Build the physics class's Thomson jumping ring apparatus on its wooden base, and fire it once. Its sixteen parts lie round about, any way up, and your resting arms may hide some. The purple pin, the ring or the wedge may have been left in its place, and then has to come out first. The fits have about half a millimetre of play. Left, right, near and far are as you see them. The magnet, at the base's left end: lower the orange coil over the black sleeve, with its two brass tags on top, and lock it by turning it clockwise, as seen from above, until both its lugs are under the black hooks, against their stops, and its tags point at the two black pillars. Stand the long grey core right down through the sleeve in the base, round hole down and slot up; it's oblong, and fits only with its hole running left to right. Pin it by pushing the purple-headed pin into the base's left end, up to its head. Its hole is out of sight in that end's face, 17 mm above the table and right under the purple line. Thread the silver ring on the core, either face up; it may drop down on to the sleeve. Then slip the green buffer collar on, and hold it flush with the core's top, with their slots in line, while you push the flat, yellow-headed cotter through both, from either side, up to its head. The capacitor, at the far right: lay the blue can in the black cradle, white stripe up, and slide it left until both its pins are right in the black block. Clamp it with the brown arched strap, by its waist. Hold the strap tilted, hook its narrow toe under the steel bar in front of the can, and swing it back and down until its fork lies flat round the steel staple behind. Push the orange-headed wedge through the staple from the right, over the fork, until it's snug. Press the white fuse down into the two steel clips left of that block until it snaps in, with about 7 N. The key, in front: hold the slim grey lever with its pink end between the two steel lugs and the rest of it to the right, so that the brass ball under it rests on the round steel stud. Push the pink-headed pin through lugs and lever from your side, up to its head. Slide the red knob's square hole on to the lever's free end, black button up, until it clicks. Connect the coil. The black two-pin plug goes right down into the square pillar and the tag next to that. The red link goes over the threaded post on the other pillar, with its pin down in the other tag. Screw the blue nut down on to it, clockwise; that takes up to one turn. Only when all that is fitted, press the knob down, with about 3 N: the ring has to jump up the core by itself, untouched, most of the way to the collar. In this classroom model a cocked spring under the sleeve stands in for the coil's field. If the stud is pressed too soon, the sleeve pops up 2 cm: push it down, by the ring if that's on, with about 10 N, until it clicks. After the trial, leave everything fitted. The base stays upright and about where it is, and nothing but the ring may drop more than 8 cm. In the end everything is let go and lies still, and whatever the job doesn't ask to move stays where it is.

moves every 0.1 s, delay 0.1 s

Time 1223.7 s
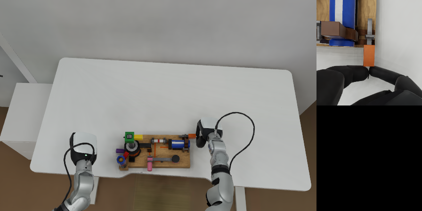C563 R538787360474596503498497600000e542726288 L422755336463586534518471594020e409728260

R497501499499499501500
R499501498
hold
R498501499
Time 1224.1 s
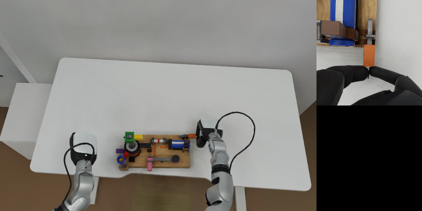C563 R538787360474596502498497600000e542726289 L422755336463586534518471594020e409728260

R499501498
R499501498
R498500499
R498501499
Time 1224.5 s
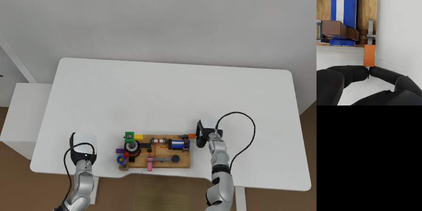C563 R538787360474596502497497600000e542726289 L422755336463586534518471594020e409728260

R499501499
hold
hold
R498499501
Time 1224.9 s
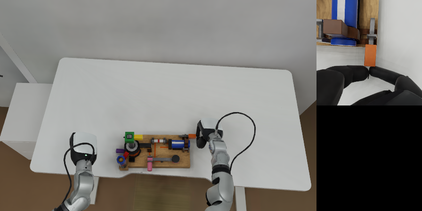C563 R538787359473596501497498600000e543726288 L422755336463586534518471594020e409728260

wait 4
R504498498
R510496495
R521492490501497498500
R533491485501496495500
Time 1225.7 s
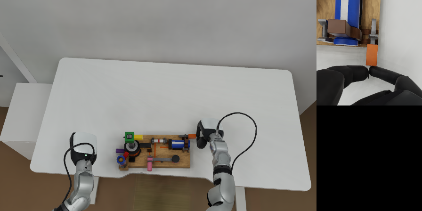C563 R542785357474596501494498600000e547725284 L422755336463586534518471594020e409728260

R526484474501491492500
R513478465502486490500
R491474467503484491500
R477474474504486492500
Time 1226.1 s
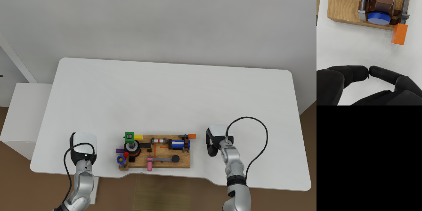C563 R547781346484599497481500598000e555724276 L422755336463586534518471594020e409728260

R477477480503489493500
R479479482503492493500
R479481484503493493500
R478482485504494493500
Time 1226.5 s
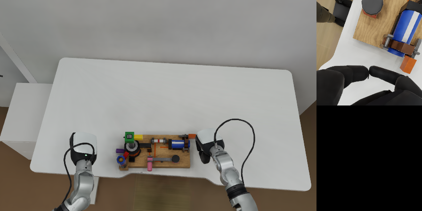C563 R533774337490599496464500593000e560723270 L422755336463586534518471594020e409728260

R477484487504495493500
R475487488503496493500
R476490489502497494500
R478491493503498495500
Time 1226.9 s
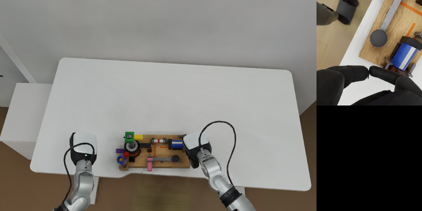C563 R521770332496600497456501590000e559724270 L422755336463586534518471594020e409728260

R482493496503500496500
R487495499503501496500
R492496501503501496500
R497500502502502497500
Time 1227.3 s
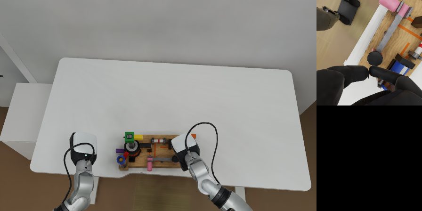C563 R514768331498600497453502588000e556726273 L422755336463586534518471594020e409728260

R499504503502502498500
R501505504503503498500
R504504505503503498500
R506503506503503498500
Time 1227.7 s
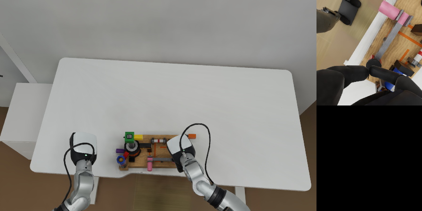C563 R511770330499600497453502588000e555727274 L422755336463586534518471594021e409728260

R507505505503503499500
R507506506503503499500
R507505506503502499500
R507503505502502499500
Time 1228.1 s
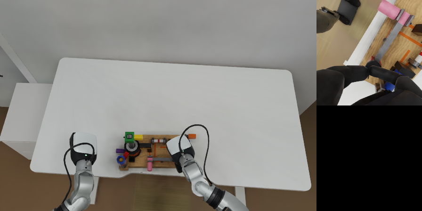C563 R511772330499600497453502588000e554728274 L422755336463586534518471594021e409728260

R507501504502502499500
R507500504502503499500
R507500503502503499500
R507500504502503499500
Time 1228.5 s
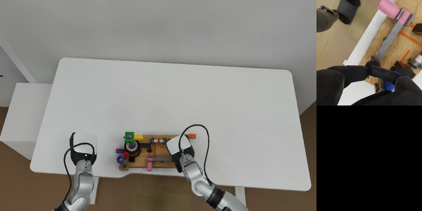C563 R512773330499600497453502588000e554728274 L422755336463586534518471594021e409728260

R506499504502502499500
R504498503
R503498502
R502498502
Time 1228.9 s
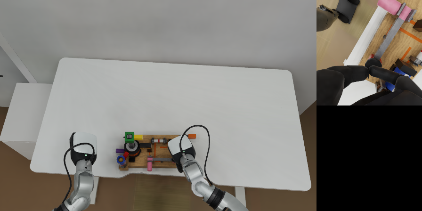C563 R513773331500600499455501589000e554728273 L422755336463586534518471594021e409728260

hold
hold
hold
R499506500
R499510500
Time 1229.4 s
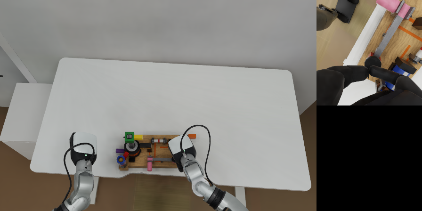C563 R513773331500600499455501589000e554729273 L422755336463586534518471594021e409728260

R500511500
R500511498
R499510498
R498510498
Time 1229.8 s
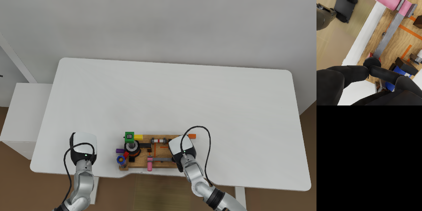C563 R514775332500600500455500590000e554730273 L422755336463586534518471594021e409728260

R498510498
R499511497
R499511497
R498509497
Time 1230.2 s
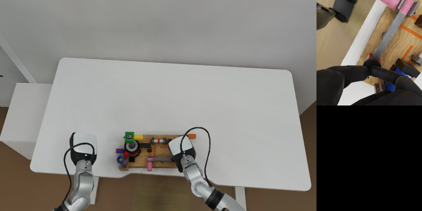C563 R514778332500600501456500590000e553730272 L422755336463586534518471594021e409728260

R498507496
R498505496
R498504496
R498504496
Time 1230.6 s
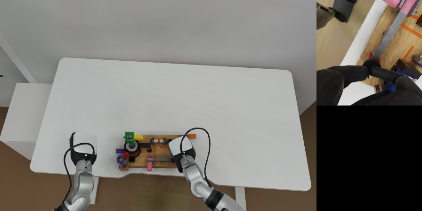C563 R513779332500600500455500589000e553731272 L422755336463586534518471594021e409728260

R498504496
R499503497
R499502498
R499501498
R499501499
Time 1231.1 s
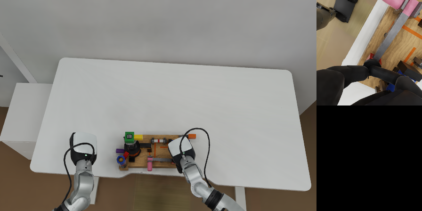C563 R513779332500600500455501589000e553731272 L422755336463586534518471594021e409728260

hold
hold
hold
hold
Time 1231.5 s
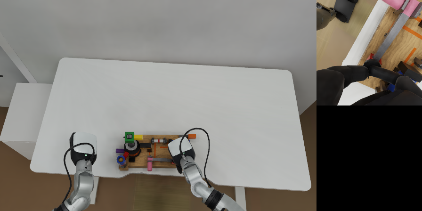C563 R513779332500600499455501589000e553731272 L422755336463586534518471594021e409728260

hold
R500493499
R500486499
R505475500502501499500
R512466503505504498500
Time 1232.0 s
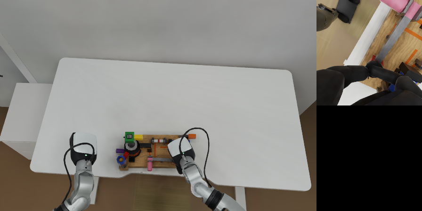C563 R513776330501600498454502589000e554729272 L422755336463586534518471594021e409728260

R524469503508507496500
R533473505512510494500
R533478506512510494500
R534479507513510493500
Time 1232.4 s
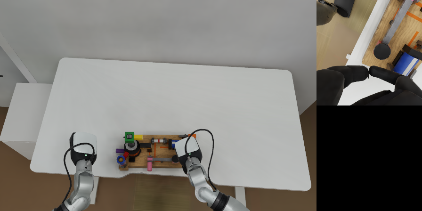C563 R524769329508599506464498593000e558726268 L422755336463586534518471594021e409728260

R537478507513511492500
R535480506513510493500
R536479506513510493500
R538478506514510492500
